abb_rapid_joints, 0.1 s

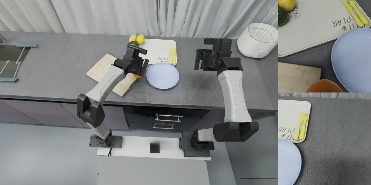R joints 0 79 91 -55 0 0, 345 -266 217, 74 1 -68, 1 -100 0, 73. L joints -27 93 88 -39 -1 -1, 382 83 122, 65 -30 -70, -42 -91 0, 64. Camera -185 45 861, 49 3 -87, 3 -100 -2
T_ROB_R: MoveAbsJ [0.5,78.9,91.5,-55.1,0.3,0.3], vmax, fine, tool0;
T_ROB_R: g_MoveTo 73.3;
T_ROB_L: MoveAbsJ [-26.8,92.7,87.5,-39.2,-1.3,-1.1], vmax, fine, tool0;
T_ROB_L: g_MoveTo 64.3;

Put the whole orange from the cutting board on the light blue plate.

T_ROB_L: MoveAbsJ [-30.4,99.5,92.6,-38.3,-1.3,-1.9], vmax, fine, tool0;
T_ROB_L: g_MoveTo 23.7;
